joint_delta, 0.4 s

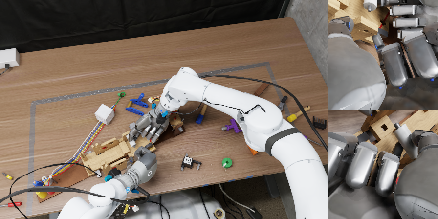R joints 21 -10 -96 -52 79 -57 23, 489 117 75, -59 75 -29, -8 30 95, 18, tips -59 -150 230, -57 -176 231, -30 -145 134, -9 -147 131, 10 -154 122. L joints 60 62 30 -136 122 -29 -6, 428 104 77, 84 21 -50, 26 -97 2, 35, tips -62 146 224, -63 194 226, -30 153 127, -9 155 123, 10 161 115. Camera 47 80 1131, 46 -9 -88, -19 -98 0

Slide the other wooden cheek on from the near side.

R500500500500500500500482t500500500i500500500 L489495500511497496509465t500500500r500500500
